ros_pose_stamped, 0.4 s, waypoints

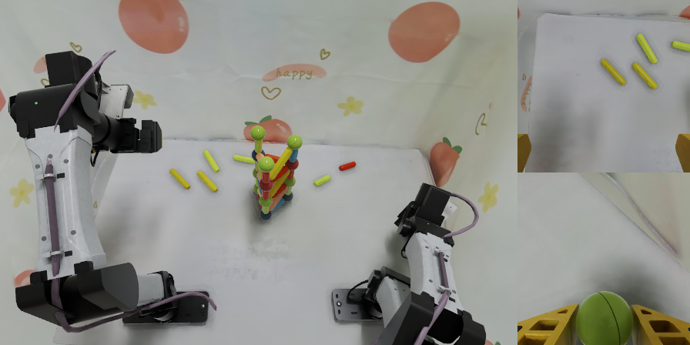R 179 -390 51, 37 -46 -81, -76 -65 3, 33. L 278 291 308, 46 -1 -89, 0 -100 2, 94. Camera -124 20 829, 52 0 -85, -1 -100 -1
right_pose: {position: {x: 0.1795, y: -0.3904, z: 0.0515}, orientation: {x: 0.865, y: -0.394, z: 0.276, w: 0.143}}
right_gripper: {position: 0.0328}
left_pose: {position: {x: 0.2777, y: 0.2913, z: 0.3079}, orientation: {x: 0.971, y: 0.001, z: 0.238, w: 0.008}}
left_gripper: {position: 0.0940}

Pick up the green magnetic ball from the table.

right_pose: {position: {x: 0.1864, y: -0.3934, z: 0.0691}, orientation: {x: 0.856, y: -0.398, z: 0.298, w: 0.144}}
right_gripper: {position: 0.0281}
left_pose: {position: {x: 0.2778, y: 0.2913, z: 0.3080}, orientation: {x: 0.971, y: 0.001, z: 0.238, w: 0.008}}
